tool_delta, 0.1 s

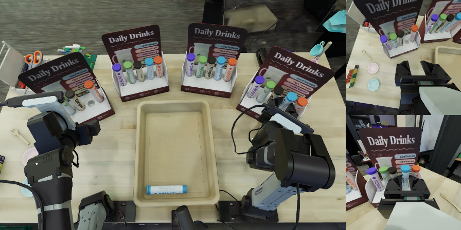R 417 717 388, 62 3 79, 79 2 -62, 26. L -316 658 281, -10 71 70, 99 1 14, 50. Camera 844, -1 90 43, 100 2 0

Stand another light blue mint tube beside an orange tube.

R495500500500498499484 L500500500500500500501
